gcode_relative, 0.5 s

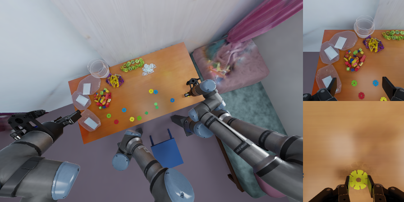R 268 -374 35, 0 0 -100, 0 -100 0, 38. L 369 369 422, 48 1 -88, 1 -100 -1, 88. Camera 249 -14 890, 9 -3 -100, -35 -94 -1

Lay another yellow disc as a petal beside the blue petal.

T1 G91 G1 X36.0 Y52.9 Z2.7 A0.0 B0.0 C0.0 S24.8
